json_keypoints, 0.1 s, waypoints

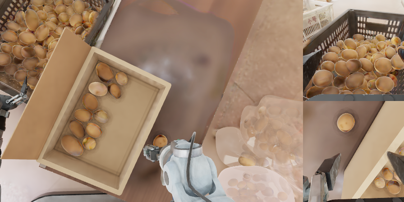R 315 -275 211, 5 6 -100, -10 99 6, 69. L 543 207 103, 95 -16 -27, -16 -99 0, 101. Camera 437 -155 1000, 2 -12 -99, 0 -99 12
{"right": {"points": [308.5, -282.6, 330.9, 319.4, -319.5, 208.8, 310.7, -231.0, 213.8]}, "left": {"points": [429.0, 226.5, 135.5, 532.8, 147.5, 102.9, 552.8, 267.2, 102.4]}}

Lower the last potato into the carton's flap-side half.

{"right": {"points": [295.5, -306.4, 305.1, 299.2, -348.0, 182.8, 300.4, -252.1, 187.9]}}
